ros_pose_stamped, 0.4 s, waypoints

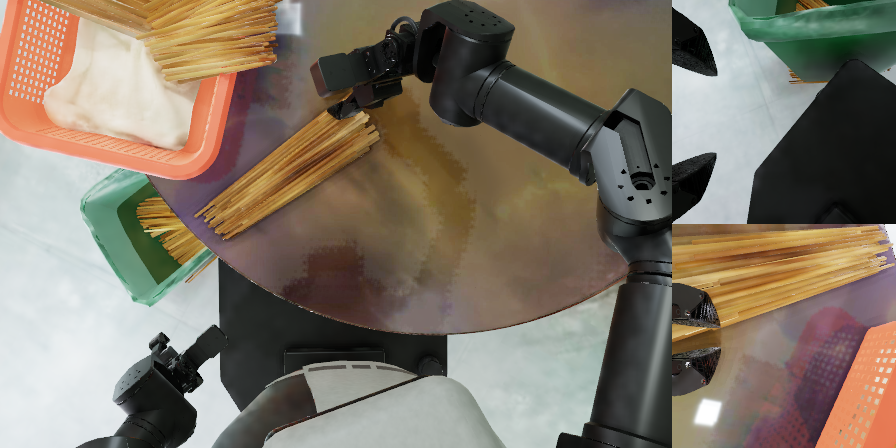R 460 13 17, -13 45 -88, 95 30 1, 19. L -35 335 -249, -3 10 -99, -78 -62 -4, 76. Camera 295 34 1040, -4 -3 -100, -1 -100 3
right_pose: {position: {x: 0.4604, y: 0.0133, z: 0.0171}, orientation: {x: -0.573, y: -0.783, z: -0.148, w: 0.193}}
right_gripper: {position: 0.0194}
left_pose: {position: {x: -0.0350, y: 0.3345, z: -0.2494}, orientation: {x: -0.900, y: 0.432, z: 0.037, w: 0.038}}
left_gripper: {position: 0.0763}

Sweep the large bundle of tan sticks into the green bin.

right_pose: {position: {x: 0.4141, y: -0.0256, z: 0.0177}, orientation: {x: -0.616, y: -0.757, z: -0.140, w: 0.165}}
right_gripper: {position: 0.0201}
left_pose: {position: {x: -0.0347, y: 0.3346, z: -0.2494}, orientation: {x: -0.900, y: 0.432, z: 0.037, w: 0.038}}
left_gripper: {position: 0.0771}
